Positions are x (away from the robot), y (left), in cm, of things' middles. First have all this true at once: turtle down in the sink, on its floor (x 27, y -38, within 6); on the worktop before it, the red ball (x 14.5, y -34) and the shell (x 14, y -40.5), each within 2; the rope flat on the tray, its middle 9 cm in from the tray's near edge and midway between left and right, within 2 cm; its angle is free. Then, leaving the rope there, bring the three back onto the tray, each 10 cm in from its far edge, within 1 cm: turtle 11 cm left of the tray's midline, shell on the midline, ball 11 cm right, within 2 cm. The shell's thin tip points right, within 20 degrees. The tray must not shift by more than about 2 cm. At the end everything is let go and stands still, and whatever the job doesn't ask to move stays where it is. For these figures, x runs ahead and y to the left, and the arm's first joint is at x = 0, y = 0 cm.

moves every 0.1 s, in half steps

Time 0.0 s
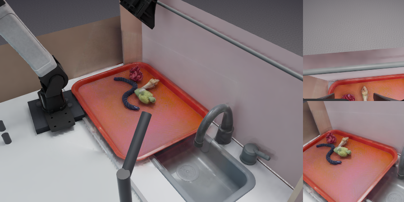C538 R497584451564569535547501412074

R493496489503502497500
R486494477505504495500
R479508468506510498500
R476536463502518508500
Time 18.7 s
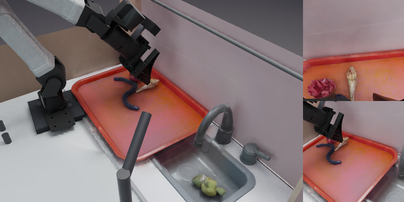C538 R494623436559575530546500411072

R500492506503498495500
R499492504
R501492502
R501494502
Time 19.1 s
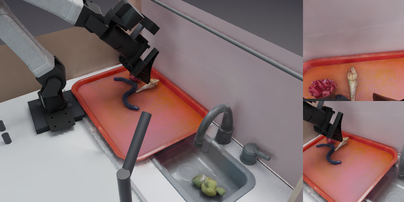C538 R494622436560574531547499411072

hold
hold
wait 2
R499512504499500502493
R500526506498498507493
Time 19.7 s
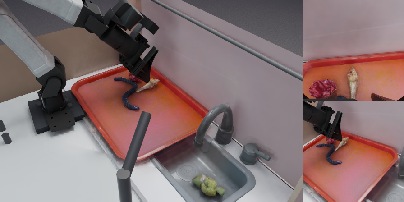C538 R494622437560573532547499412065

R502538506498500509487
R505548505497500511487
R510546508496500509493
R515542509497500505500
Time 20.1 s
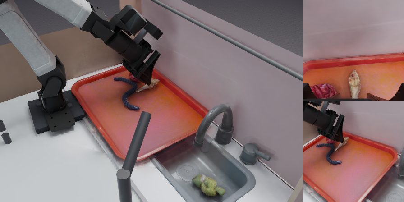C538 R497627439559574532548500412050

R516536506
R506528500497504505500
R506522498
R508518500499502502500
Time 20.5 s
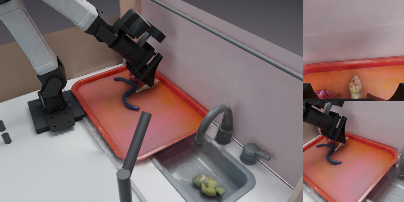C538 R499630440559574533548501412049

R513518501
R513518501498502501500
R513520501
R513518503498502501500
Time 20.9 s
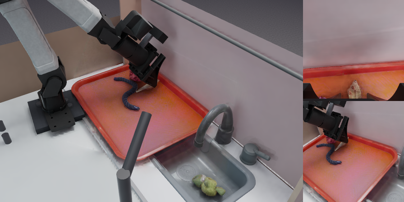C538 R501631441560572534548500413049

R506518500
R503514497
R500512494
R498512494
R500512494
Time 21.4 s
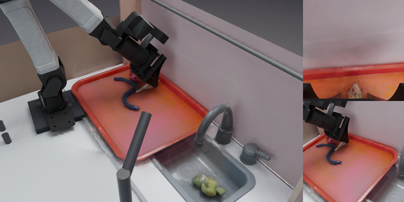C538 R502632442560572534549501413049

R500512494
R501510496
R501504496
hold
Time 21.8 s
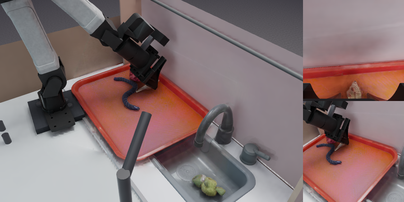C538 R501633441560573533548500412049

hold
hold
R502498499500500500493
R502498501500500500493
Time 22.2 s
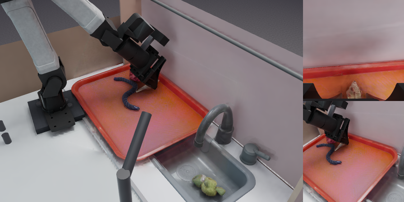C538 R501633441560573532548500412042

R502498501500500500487
R502498501500500500487
R502496501499500498487
R502496501499500498487
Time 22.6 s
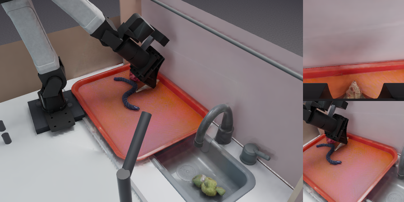C538 R501634441560574532548500412026

R502496501499500498493
R502496501499500498487
R518468497502502491493
R534442495504504484493
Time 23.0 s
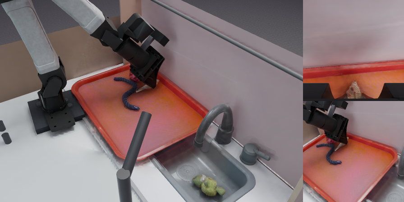C538 R501633441560574532548500412025

R538422486504506484493
R541408477506508482490
R535408454504512484490
R527416437501512489490
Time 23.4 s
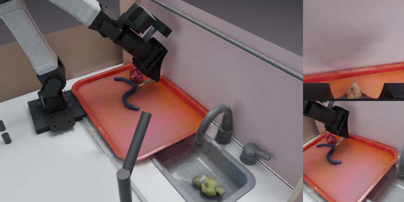C538 R505624436564572528542499409025

R521432424500512492490
R520438425502508491490
R515450424502506491490
R514458426500504492490
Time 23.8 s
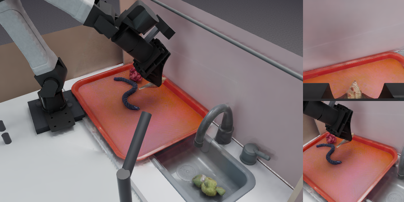C538 R506619422566573520531498405025

R512468427500504494490
R512476427501504496490
R511480425501504496490
R513484422501502496490
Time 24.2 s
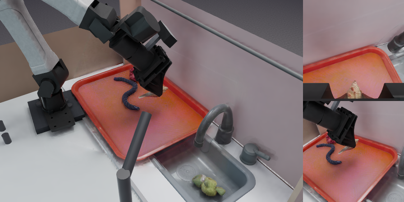C538 R506618408567573514523498403025

R513486422501502496490
R513486422501502496490
R513484422500502494490
R514482420500504494490
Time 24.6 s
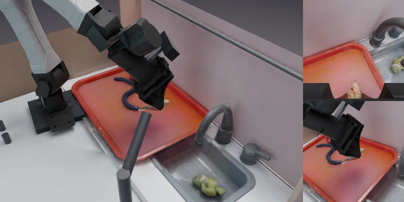C538 R507618394567574509516498401025

R514484420500504494490
R514484418500504494490
R514484418500504494490
R514484418500504494490
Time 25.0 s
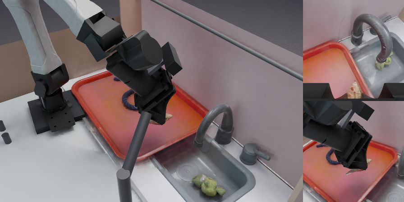C538 R508619380568574504509498400025

R514482418500504494490
R513484416498504494490
R513484414498504494490
R513484414498504494490
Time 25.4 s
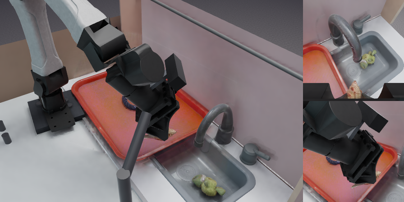C538 R509618367568574499502497400024

R512488412500506494490
R512490412501506496490
R511498415501506496490
R509502415501506496490
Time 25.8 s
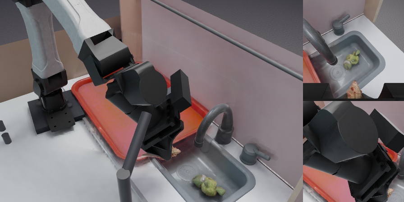C538 R510619353567574495495498400024

R508512419501508496490
R508518421501508496490
R507512447500504494490
R507516457498502494490
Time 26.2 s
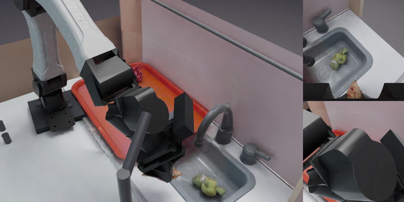C538 R510624343566575492490499401024

R507518465498502494490
R507524465
R503518472
R503514479
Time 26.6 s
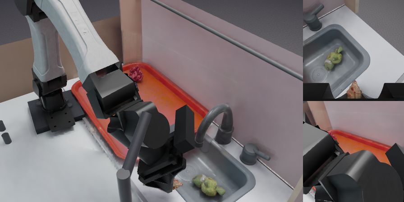C538 R510629340566575491488499401024

R504510484500500494490
R503512489
R499520496
R496522499
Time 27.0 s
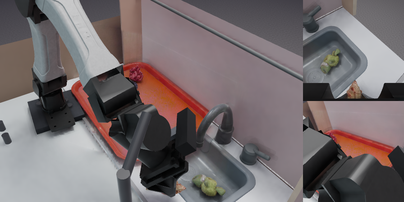C538 R512630338567573490488497401024

R493526504
R489532507506500500490
R488534509509500502490
R488530509509500502490
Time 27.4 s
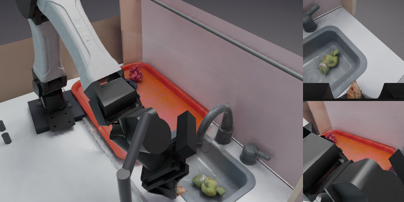C538 R512632338567573489488496401024

R487522507507500502490
R489518507506500500490
R489516507506500500490
R489516505506500500490
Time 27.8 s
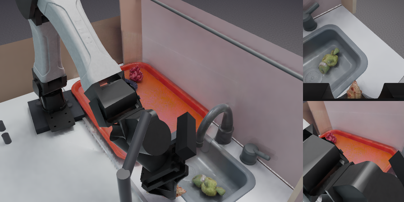C538 R512633338567573490488497401024

R491514506506500500490
R493510504
R497504503
hold
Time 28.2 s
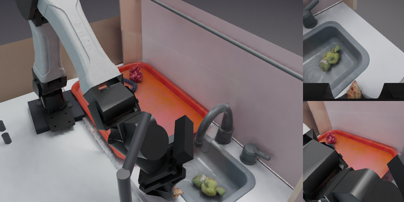C538 R511634339567574491488499401024

hold
hold
hold
hold
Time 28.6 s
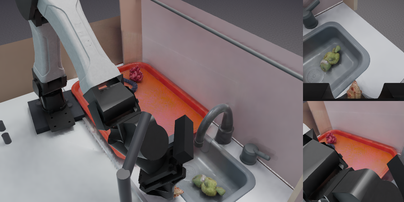C538 R511634339567574492488500401024

R499500498500500500526
R499498498500500500526
R499498498500500500518
hold
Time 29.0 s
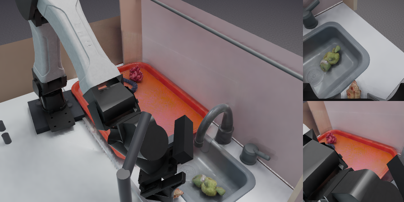C538 R511634339567574492488500401050

R510468489495498495500
R519438478488498493500
R521414484488494493500
R524392488485490491500
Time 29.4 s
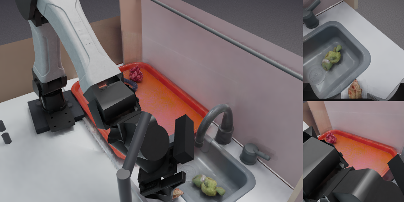C538 R510633340566575494488502401050

R519380509482480494500
R512374532482472496500
R505398550483470498500
R504424561485468500500
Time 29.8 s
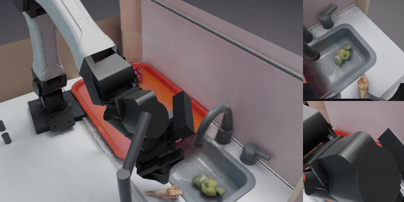C538 R508622346563578500497502400050

R497448569488466503500
R487464578491466506500
R482472583489466507500
R480476590489464507500
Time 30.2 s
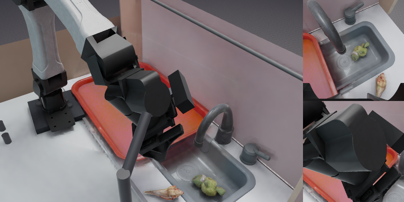C538 R505620358558581509512503401050

R480476588487464505500
R479478586485464506500
R474478583486466508500
R474480581484466508500
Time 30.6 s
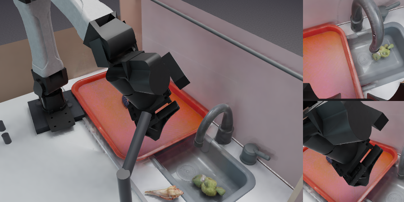C538 R501618373552584518530503404050

R473482579484468508500
R471484580484468508500
R469486578484468508500
R468486577483468506500
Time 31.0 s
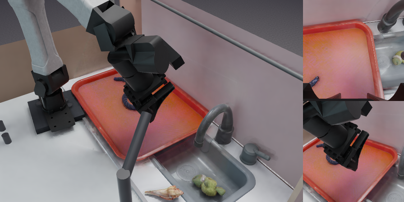C538 R497618388543587524545502411050

R468486577483468506500
R468486577483470506500
R468488575483470506500
R465490573484472508500
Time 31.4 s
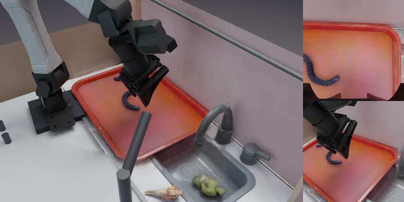C538 R493617402535590527561500421050

R463492574484474508500
R463494574485478506500
R463496572485480506500
R464498567487484505500
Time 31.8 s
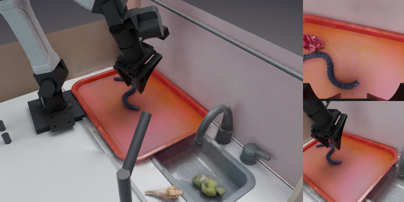C538 R488618415526592528573500431050

R472496543488490503500
R474498534490496503500
R477496531490496501500
R478498535490496501500
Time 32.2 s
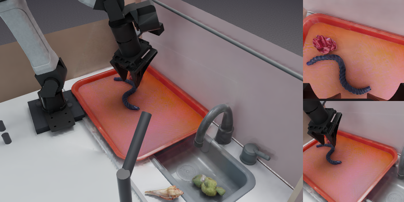C538 R485619423522594527576501436050

R483496523492498500500
R488496516491500498500
R489498513493500498500
R489500513493500498500
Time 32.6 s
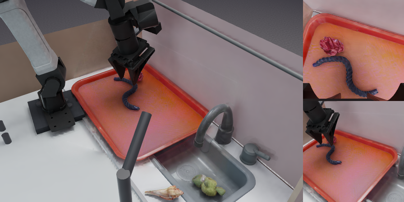C538 R483620427519595526577502436050

R493500512493500498500
R495500514493500498500
R495500514493500498500
R495502512493500498500
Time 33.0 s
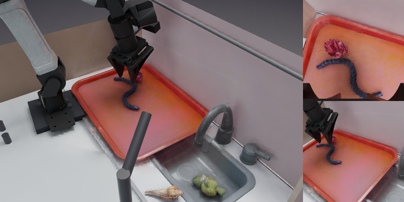C538 R482620430518595526577502437050

R496502507493500498500
R497502503493500498500
R498502499495498497500
hold
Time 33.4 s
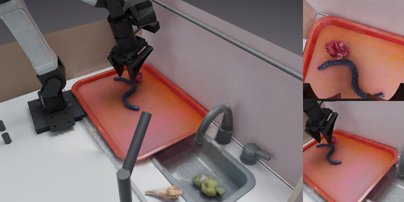C538 R481620430518595525577502436050

R499500498495498497500
R501498498495498497500
hold
hold
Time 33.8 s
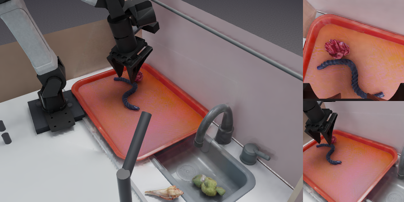C538 R481621430518595524577501437050

hold
hold
hold
R498508501501500502493
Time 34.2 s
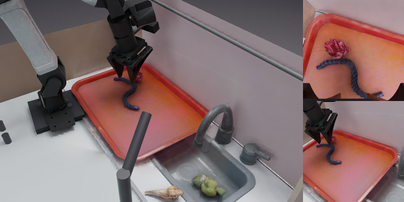C538 R481621430519596523577500437047

R496518501499500504493
R495530503497500505492
R495540503498500507494
R499546502498500507500
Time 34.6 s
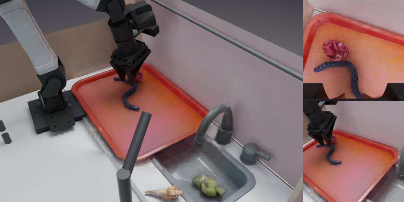C538 R482625431519596523578499437035

R501544502
R501538504499502504500
R499524502
R499520502
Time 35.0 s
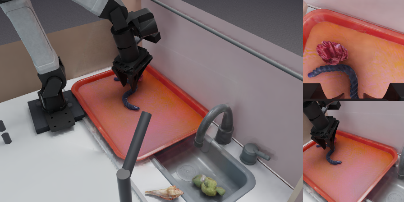C538 R483629431519596522578499437036

R501520504501502502500
R501522504
R499524502
R501524504501502502500
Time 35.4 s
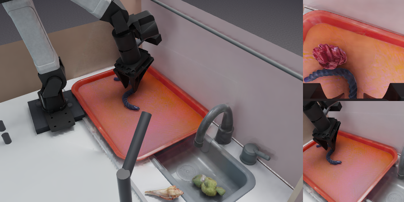C538 R484632432520595523578499437036

R501522504
R496516501
R494512502
R496510499
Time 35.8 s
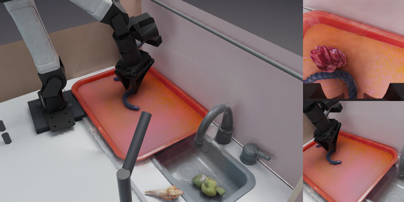C538 R485633433521595523577498437036

R496508499
R496508499
R496508499
R496506499
R498504501
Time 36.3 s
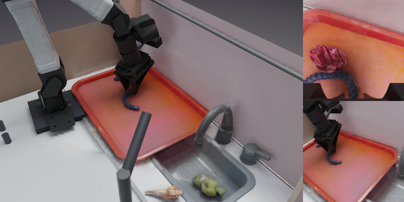C538 R484634433520595523577499437036

hold
hold
hold
hold
R500500500500500500493
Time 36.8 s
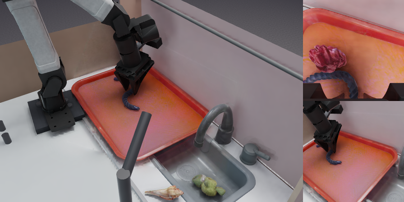C538 R484634433519595523577500436033

R500500500500500500493
R500498500500500500487
R500498500500500500487
R500498500500500500488
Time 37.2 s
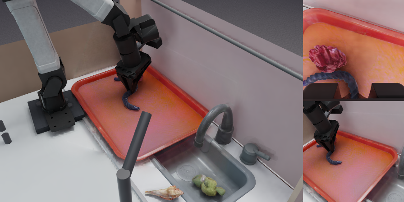C538 R484634433519595523577500436011

R500498500500500500492
R500498500500500500493
R500498500500500500494
R514476498502500493495
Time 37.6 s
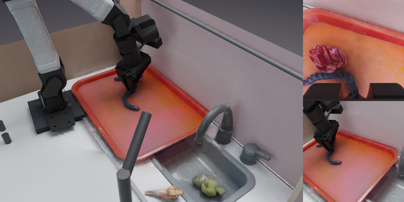C538 R484634433519595523577500436008

R528454497505502486495
R526440487504504484492
R526428481504504482492
R521426463502504483492
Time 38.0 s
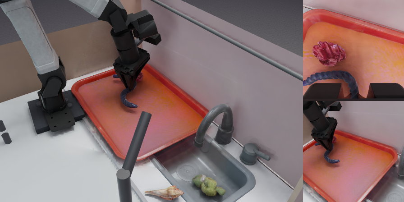C538 R483630430520595522576499435008

R514430449500502485492
R505446439501502487492
R500458438501498489492
R494478444502494493492
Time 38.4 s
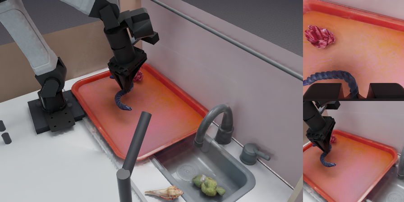C538 R480624420522596519572497431008

R484496448501490498492
R488500470503490497492
R483514475502488501492
R484522479505488503492
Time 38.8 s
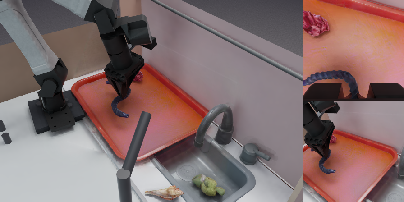C538 R479625413521596519574497432008

R486526479505490503492
R490520486504490501492
R498520494504492499492
R503520497503492497492
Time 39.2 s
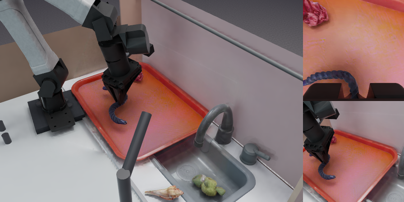C538 R477629411519596520576498435008

R502522499504494499492
R500522500504496499492
R500520500506496498492
R500518500506498498492
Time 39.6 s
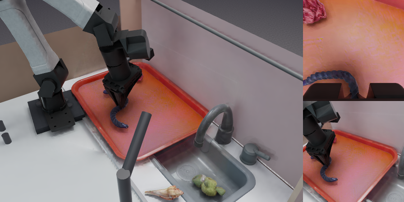C538 R477632410519596520577498436008

R500516500
R502512499
R500506500
hold
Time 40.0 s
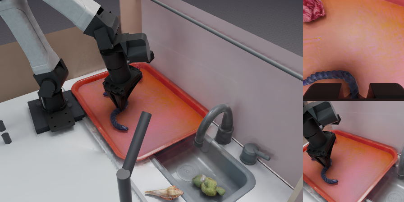C538 R477634410519596520577499436008

hold
hold
R501502502503498497540
R501500502503498497540
R501498502501498498540
